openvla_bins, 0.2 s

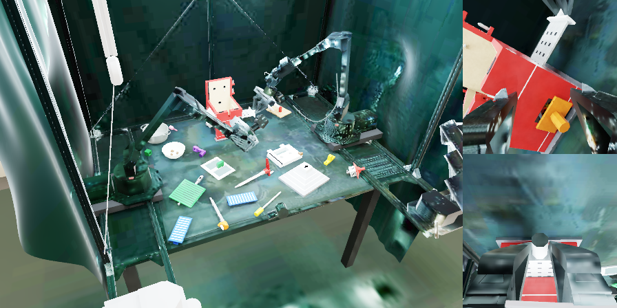R 117 -212 1659, -47 80 38, 37 57 -73, 16. L 45 -128 1517, -6 -46 89, 63 67 39, 55. Camera 936, 0 -78 -62

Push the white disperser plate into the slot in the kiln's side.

124 129 127 128 128 128 0 128 128 128 128 128 128 255
